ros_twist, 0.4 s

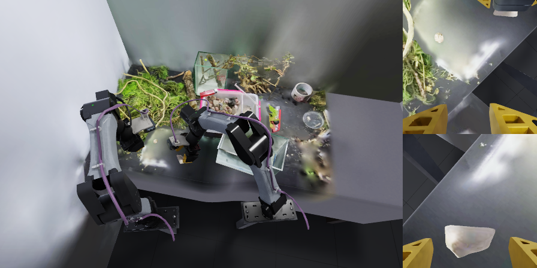R 251 108 39, -38 53 -75, 89 43 -15, 60. L 252 258 190, 11 -22 -97, -87 -49 1, 32. Camera -104 45 891, 47 -3 -88, -7 -100 0

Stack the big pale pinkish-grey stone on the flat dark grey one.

right_twist: {linear: {x: -0.008, y: 0.013, z: -0.017}, angular: {x: 0.01, y: -0.01, z: 0.02}}
right_gripper: {position: 0.061}
left_twist: {linear: {x: 0.000, y: 0.000, z: 0.000}, angular: {x: 0.00, y: 0.00, z: 0.00}}
left_gripper: {position: 0.031}
